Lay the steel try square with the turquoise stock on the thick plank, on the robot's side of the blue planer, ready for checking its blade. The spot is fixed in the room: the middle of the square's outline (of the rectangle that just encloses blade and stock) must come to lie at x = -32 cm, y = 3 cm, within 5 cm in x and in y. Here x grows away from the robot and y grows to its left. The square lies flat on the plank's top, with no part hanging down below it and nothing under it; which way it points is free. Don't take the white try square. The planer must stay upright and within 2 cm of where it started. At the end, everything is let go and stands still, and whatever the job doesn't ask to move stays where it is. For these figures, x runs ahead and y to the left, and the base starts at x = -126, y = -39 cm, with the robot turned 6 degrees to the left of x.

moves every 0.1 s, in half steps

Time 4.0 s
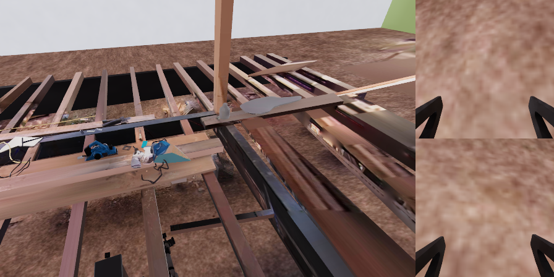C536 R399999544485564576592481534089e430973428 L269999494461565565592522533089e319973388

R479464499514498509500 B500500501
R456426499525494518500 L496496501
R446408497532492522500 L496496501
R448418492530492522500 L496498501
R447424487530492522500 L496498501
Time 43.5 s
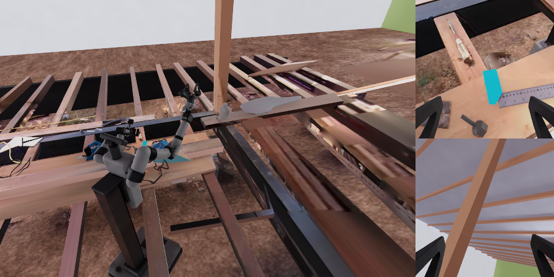C536 R470654636512419558578472444089e430745548 L333781662513561579599499485089e321792561

hold
hold
hold
hold
L505524515494496501477
L512550530489494501477
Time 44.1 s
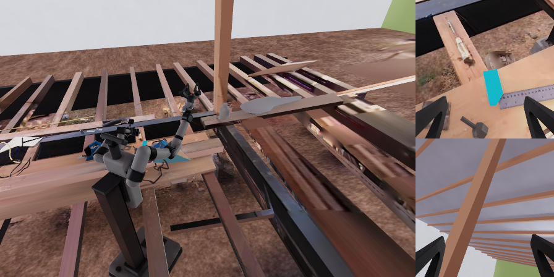C536 R470654637512419558578472444089e430745549 L334785664512563577599499486072e322792562

L517564539485492501487
L510538524491494500500
L510532526494492501500
L512542534490490503500
L518562538485492501500
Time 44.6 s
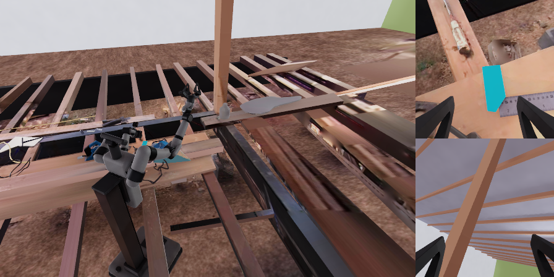C536 R470654637512419558578472444089e430745549 L337799672507571570600499492064e328789566

L512534525491494500500
L510530526492494502500e537478517
L512542534489492501500e547470524
L524554535488494497500
L515534526492494497500
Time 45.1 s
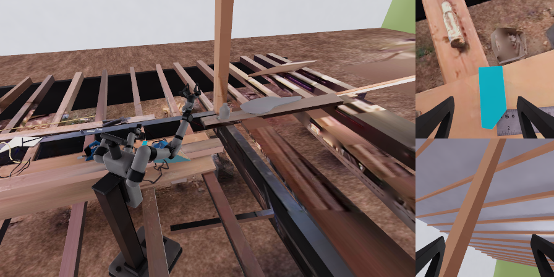C536 R470654637512419558578472444089e430745549 L340811679503578563600499498064e336783572

L509524522494494501500
L504522522494494501500
L507524519494496501500
L506516517496496502500e528470516
L504512513496496502500e528472513
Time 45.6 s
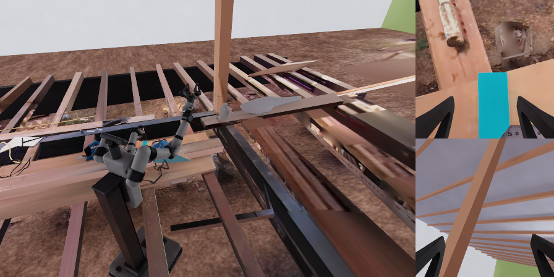C536 R470654636512419558578472444089e430745549 L340818683498581558600501502064e340777576

L514508511
L514506511499498498500
L504510509497498499500
L503510507
L503506510498498501500
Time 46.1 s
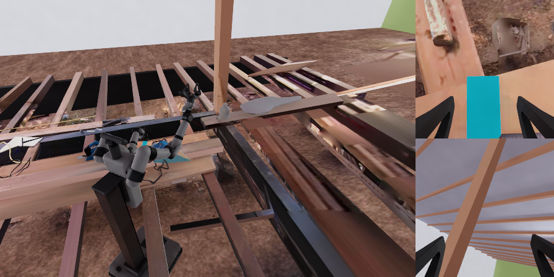C536 R470654636512419558578472444089e430745549 L343821685500583556600499502064e343772579

L499502507e515478508
L499498503e513486505
L508496503
L512496501
L507496501
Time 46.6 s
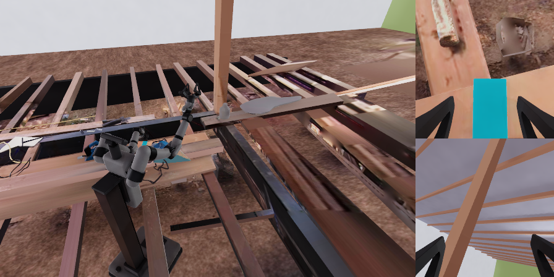C536 R470654636512419558578472444089e430745549 L341821686497583556600500504064e344770580

L507498501
L504498500
hold
hold
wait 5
L500504500
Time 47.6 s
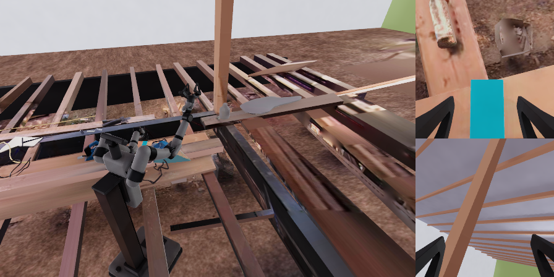C536 R470654636512419558578472444089e430745549 L342821686498583556600500504064e344770580

L502510499
L502516499
L500518496
L498518496
L496516497e507490501
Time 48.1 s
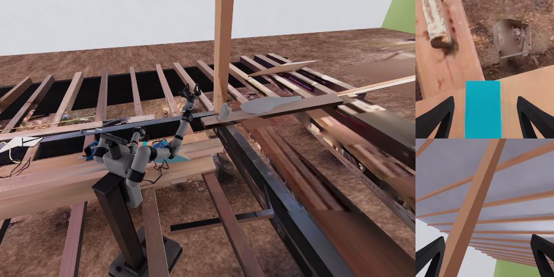C536 R470654636512419558578472444089e430745549 L343824686499582557600499503064e344770579

L496518495e508490503
L496514497
L500510500
L496512500
L495514498
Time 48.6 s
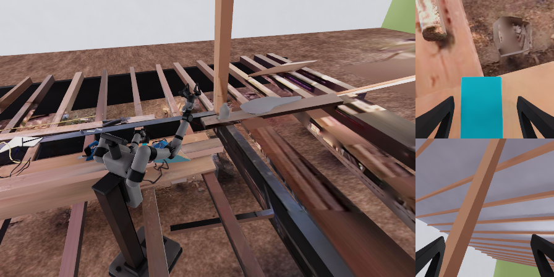C536 R470654636512419558578472444089e430745549 L343828686499583556600499503064e345770579

L493512499
L491506500498498501460
L491502500498498501460
L494498501498498501460
L494498501499498503460
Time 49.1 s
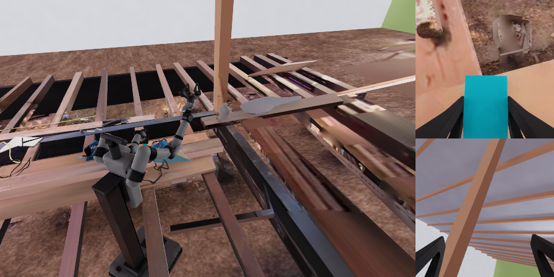C536 R470654636512419558578472444089e430745549 L344829686499583555600499503042e345769580

L496500500498498501460
L493500499500498500460
L489496501
L485490505
L486488507
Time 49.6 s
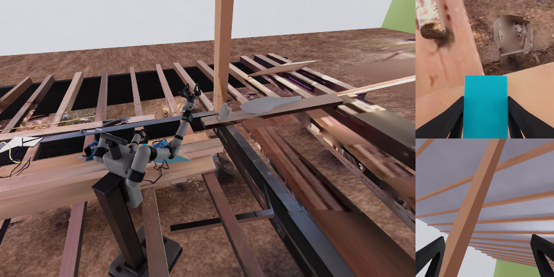C536 R470654636512419558578472444089e430745549 L342829686498583556600499504042e345769580

L486484509
L492482511
L493480512
L490480512
L490480512
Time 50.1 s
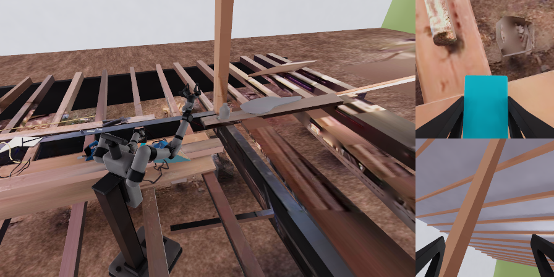C536 R470654636512419558578472444089e430745549 L339827688498583556600500504042e343767582

L490482512
L492482511
L489482510
L490480512
L490480512
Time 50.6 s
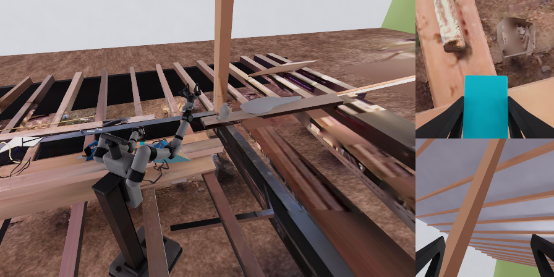C536 R470654636512419558578472444089e430745549 L337825689498583555600500504042e342765584

L492480511
L490480512
L494482510
L496486506
L500488504
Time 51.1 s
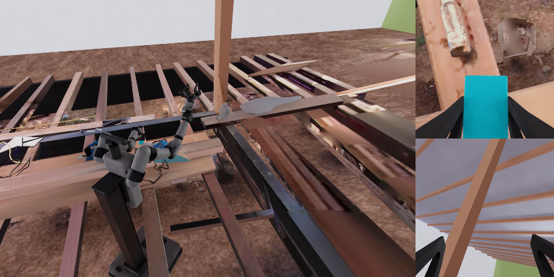C536 R470654636512419558578472444089e430745549 L335824690498584555600500504042e340763585

L500490504
L500490504
L499490503
L501492502
L501494502
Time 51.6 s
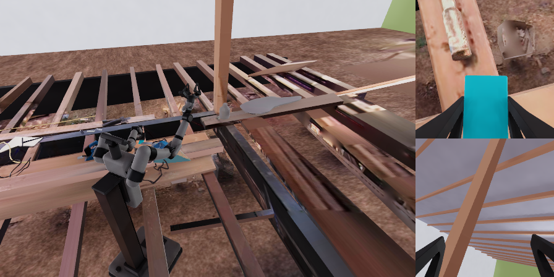C536 R470654636512419558578472444089e430745549 L335822691498583556600499504042e340762585

hold
hold
hold
hold
L463466492503488501490
L426436480505476502490
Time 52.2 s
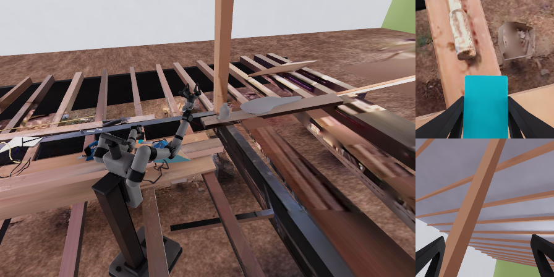C536 R470654636512419558578472444089e430745549 L332818691496582557600499509042e341764584

L406422477506470504490
L410432470504470503490
L417432471502472504490
L420420477504472505490
L423408484504470505490
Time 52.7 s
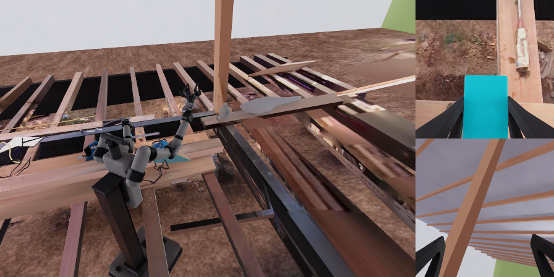C536 R470654636512419558578472444089e430745549 L309799685480579557594500534042e342765583

L427394491509470505490e519444520
L427392491509472505490
L429396492509472505490
L418410487510472506490
L404418482511472508490
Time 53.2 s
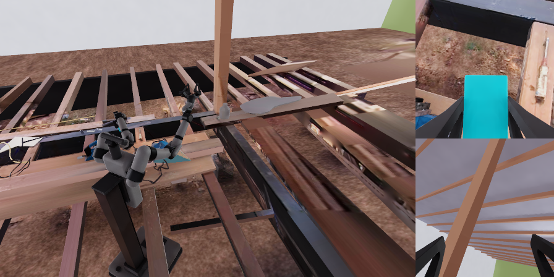C536 R470654636512419558578472444089e430745549 L291777682464575556583499556042e343753587

L406442477509474509490e498458510
L417454480508480512490e501462506
L438462488508486507490
L467474496506492504490
L451480486505490506490
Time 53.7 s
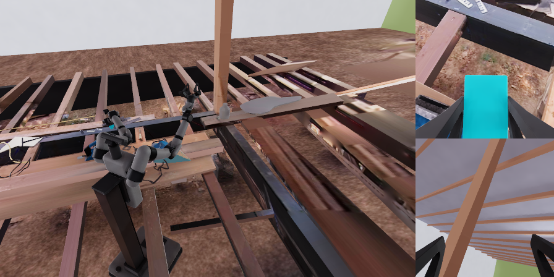C536 R470654637512419558578472444089e430745549 L273769678452570553574500567042e341748589

L435478480506490508490
L419476475507486510490e484494503
L439486481505490506490e492488502
L449488482505494506490
L446478486508496507490
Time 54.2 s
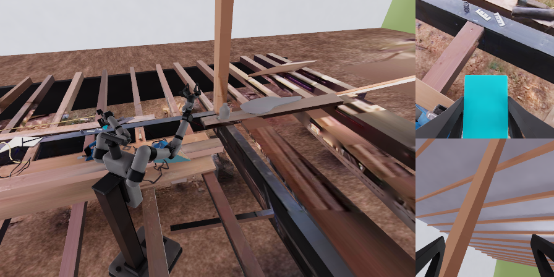C536 R470654637512419558578472444089e430745549 L259765673445565553569499573042e338748589

L424478472507492510490
L437488475504494509490
L440494473504496507490
L438492472504498507490
L423488464504496509490
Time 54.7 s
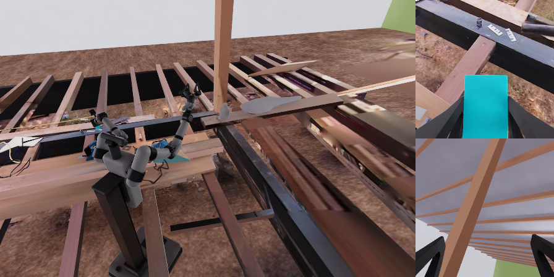C536 R470654636512419558578472444089e430745549 L245762668440559554567498575042e332751589

L441492471502496508490
L445494469502500508490
L442492468503504507490
L425490456503502510490
L446492466502500508490
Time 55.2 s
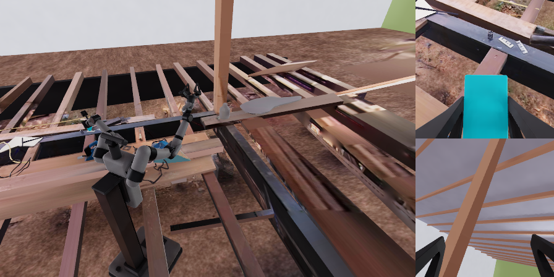C536 R470654636512419558578472444089e430745549 L231760661438553558568499574042e324757587

L449496463501500506490
L445498460500504504490
L431490449501504506490
L446494457
L455496458498502505490
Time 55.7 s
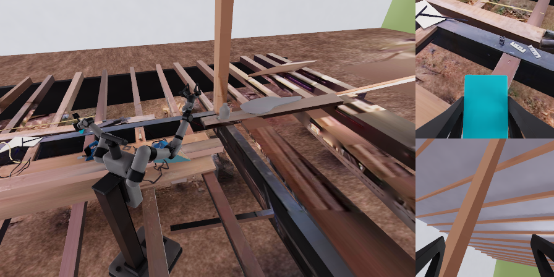C536 R470654636512419558578472444089e430745549 L219760652439551561570499571042e315763584

L454498456499506503490
L438496441500506504490
L452498452
L460494455497504504490
L459496453496508502490
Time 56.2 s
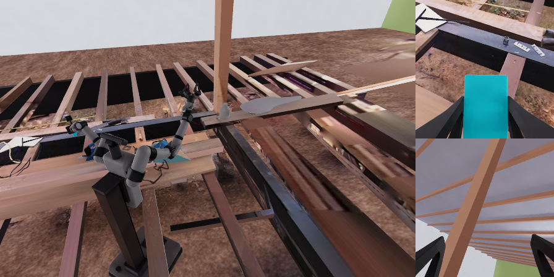C536 R470654636512419558578472444089e430745549 L209760642443550565575499566042e306767579

L445494433496506502490
L459498449
L466498452497504504490
L466502448496508502490
L453504427496506502490
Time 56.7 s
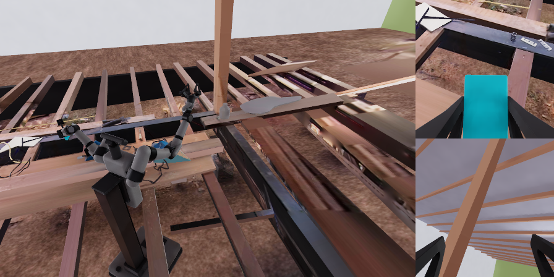C536 R470654636512419558578472444089e430745549 L199761629447551568578499562042e296771572

L467500451
L475506452496504502490
L475510448496508502490
L464510426496506502490
L476506451496504502490
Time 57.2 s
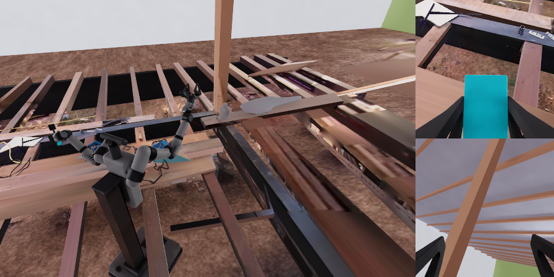C536 R470654636512419558578472444089e430745549 L192763614449552569580499560042e290775563

L483508455497506504490
L484514448499508503490
L475520425499504503490
L483516452e487516460
L490520456496506502490e490518461
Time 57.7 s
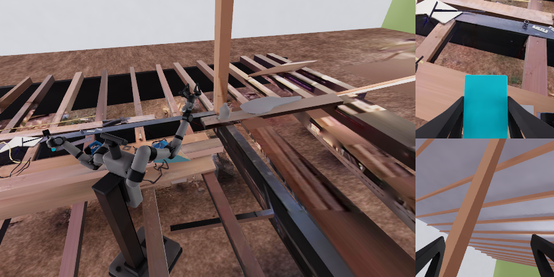C536 R470654636512419558578472444089e430745549 L188767602452550572583498556042e288779556

L491528444496506502490
L486530427496504502490
L492526453
L496536460495504498490
L499544452494506496490
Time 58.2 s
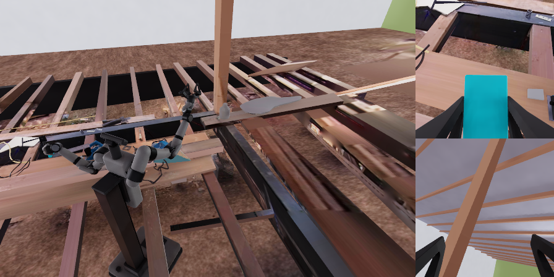C536 R470654636512419558578472444089e430745549 L186773589455551573585499553042e288783548

L496548437492504497490
L496536455492502497490
L503546470488504495490e497516453
L507554470483504493490e495516444
L507568459478504491490
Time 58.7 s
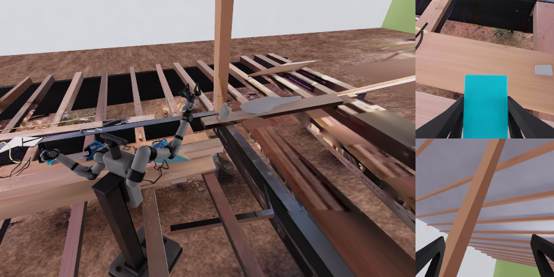C536 R470654636512419558578472444089e430745549 L187785579459559570586500550042e287787539

L505548469484502494490
L508552480482502491490
L514564487476502487490
L516568488475502485490e490504456
L506542486483500493490e490502461
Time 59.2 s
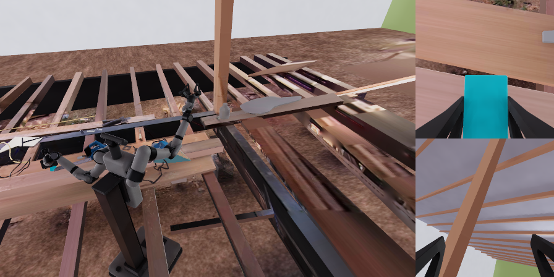C536 R470654636512419558578472444089e430745549 L190800576468573560588499548042e287789532

L505532487487500495490
L505528493488500497490
L509534500487500495490
L506530495489498496490
L505524491489498496490e492496475
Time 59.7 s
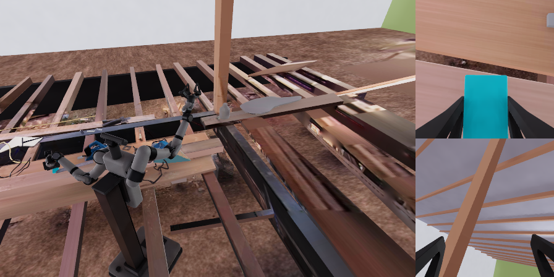C536 R470654636512419558578472444089e430745549 L192806576471578555588499548042e287789529

L502520490490498498490e489496472
L501518488490500498490
L500508496494500501490
L502510499493500499490
L503514496493500499490
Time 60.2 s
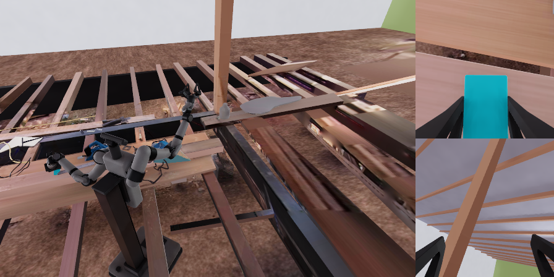C536 R470654636512419558578472444089e430745549 L194811576473582551588499548042e286789526

L502510495495500498490
L498504492
L496502493
L496500493
L497498495
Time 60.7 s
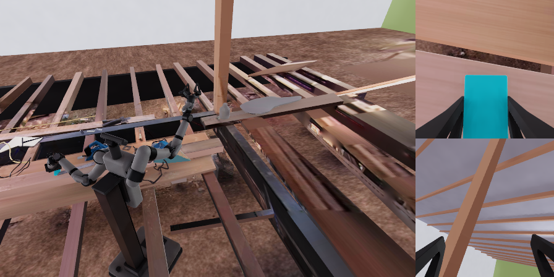C536 R470654636512419558578472444089e430745549 L194812575474582550588499548042e286789526

L498500496
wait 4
L500502496
L502506490
L503510488
L503510488
L502508486
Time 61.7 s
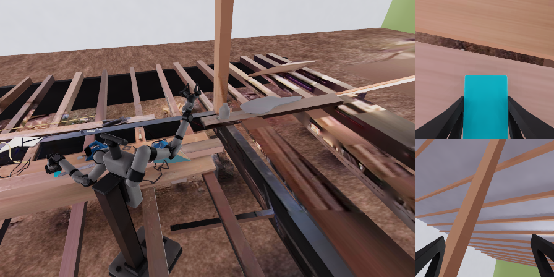C536 R470654636512419558578472444089e430745549 L194814573474583549587498548042e286790525

L501506488
L500502491
L501500497e500498487
L500500500e500498487
L499506498
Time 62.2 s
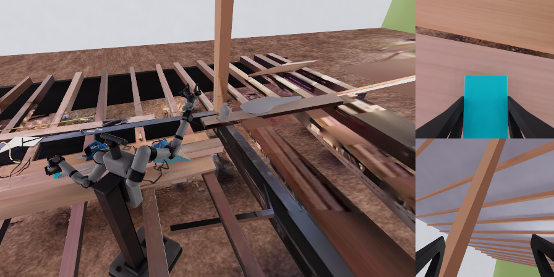C536 R470654636512419558578472444089e430745549 L194816572473583549587499548042e287791523

L501508502
L501510502
L501510502
L502510504
L503512505
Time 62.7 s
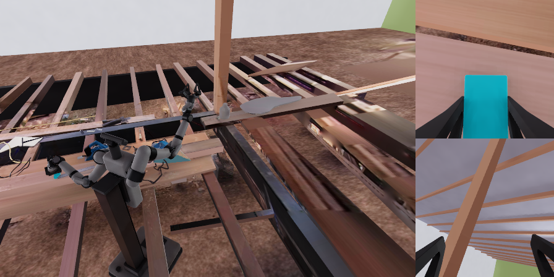C536 R470654636512419558578472444089e430745549 L194817571473583549587500548042e287791523

L504516503
L500500500500500500490
L500500500
hold
L503504501
L503504501502500499525
L503504501502500499525
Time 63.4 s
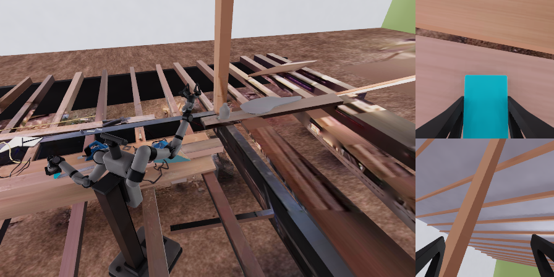C536 R470654636512419558578472444089e430745549 L193817572472583549588501548051e287791523

L502502499500500500523
L501500502500500500506
hold
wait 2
L501476502
L500452500
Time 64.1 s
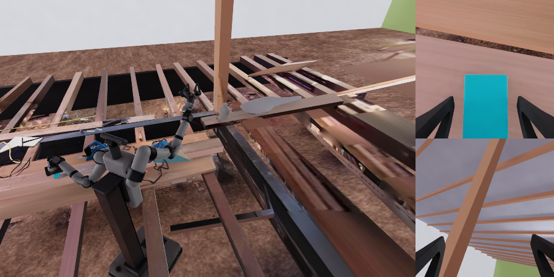C536 R470654636512419558578472444089e430745549 L194816572473583549588500548065e287790523

L490430498
L474418493
L465426488
L463436487e455458484
L477460489e471470485
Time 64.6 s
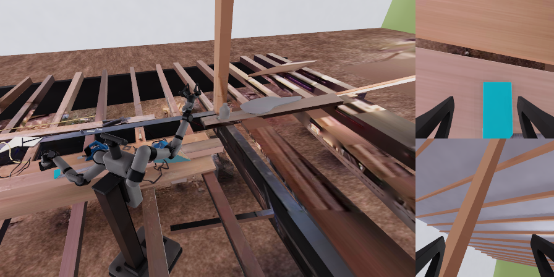C536 R470654636512419558578472444089e430745549 L188802571473583549588500548065e279784521

L490476494
L497490499
L497492499
L499492498
L499492498
L499494498
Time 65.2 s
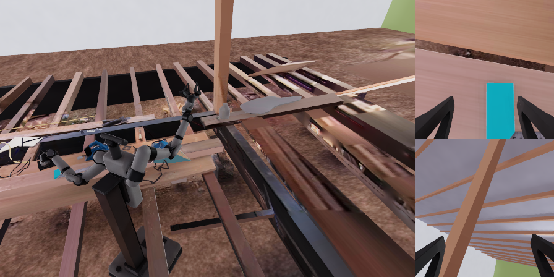C536 R470654637512419558578472444089e430745549 L188801571473583549588500548065e277783520

L499494498
L499494498
L500494500
hold
hold
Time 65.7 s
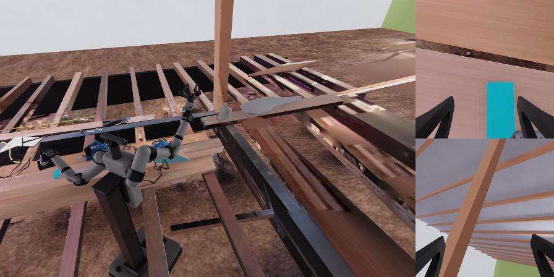C536 R470654637512419558578472444089e430745549 L188800570472583549588501548065e277783520

hold
hold
hold
hold
hold
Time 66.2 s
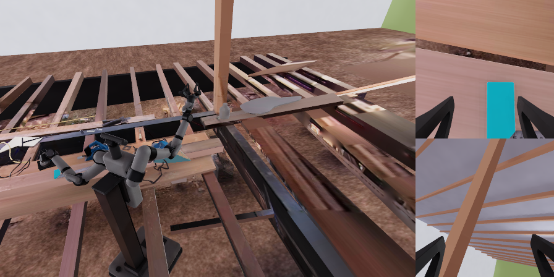C536 R470654637512419558578472444089e430745549 L188800570472583549588501548065e277783520

hold
hold
hold
hold
hold
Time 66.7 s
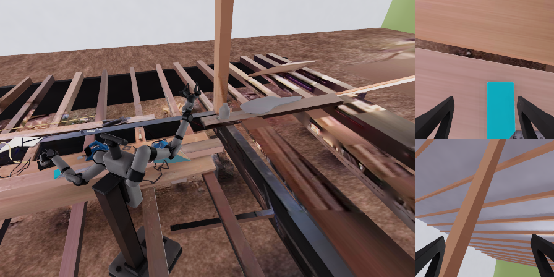C536 R470654637512419558578472444089e430745549 L188800570472583549588501548065e277783520

done
